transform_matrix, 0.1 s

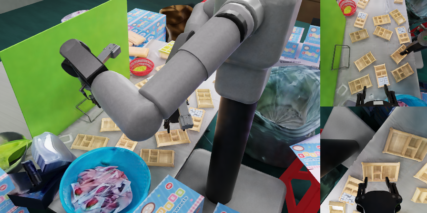R 190 92 49, -1 1 -100, 77 63 0, 55. L 386 255 200, 1 -34 -94, -100 -2 0, 55. Camera -169 837 849, 39 -67 -64, -87 -50 -1
right matrix: -0.634 0.773 -0.006 0.190 0.773 0.634 0.006 0.092 0.008 -0.001 -1.000 0.049; gripper: 0.055
left matrix: 0.018 -1.000 0.009 0.386 -0.940 -0.020 -0.340 0.255 0.341 -0.002 -0.940 0.200; gripper: 0.055

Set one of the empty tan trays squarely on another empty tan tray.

right matrix: -0.636 0.772 -0.006 0.187 0.772 0.636 0.006 0.096 0.008 -0.001 -1.000 0.044; gripper: 0.054
left matrix: 0.019 -1.000 0.009 0.386 -0.940 -0.020 -0.339 0.255 0.339 -0.002 -0.941 0.200; gripper: 0.054
